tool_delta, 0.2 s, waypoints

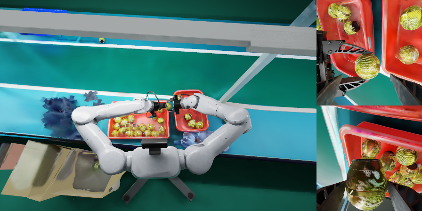R 62 1151 408, -71 70 9, 11 24 -97, 54. L 24 1100 392, 59 77 25, -80 60 6, 69. Camera 1310, -1 94 34, 100 1 0

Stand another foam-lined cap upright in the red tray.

R498498499500499500471 L500501500500500500501
